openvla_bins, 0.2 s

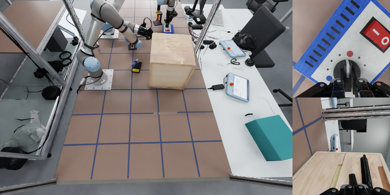R 89 -596 1217, 93 37 1, 18 -43 -89, 0. L 266 -902 1545, -2 49 87, -80 52 -31, 13. Camera 996, 2 -48 -88

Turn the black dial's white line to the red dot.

128 128 128 128 128 128 1 128 128 128 128 129 130 78
